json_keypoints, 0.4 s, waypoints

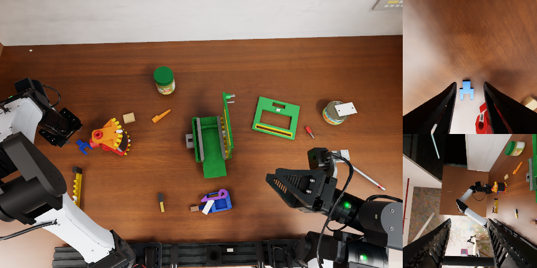R 160 -115 298, 44 90 3, 6 1 -100, 61. L 365 445 39, 7 4 -100, 77 -64 3, 44. Camera 67 31 785, 36 0 -93, -2 -100 -1
{"right": {"points": [106.7, -222.3, 294.5, 157.2, -114.9, 338.7, 162.0, -114.4, 257.9]}, "left": {"points": [355.6, 441.0, 158.5, 389.3, 424.9, 40.1, 339.8, 466.0, 37.9]}}

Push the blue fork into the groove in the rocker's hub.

{"right": {"points": [107.0, -222.4, 293.5, 157.1, -115.2, 339.1, 162.4, -114.3, 257.3]}, "left": {"points": [351.4, 439.1, 131.1, 374.6, 418.0, 11.0, 326.0, 458.7, 11.2]}}
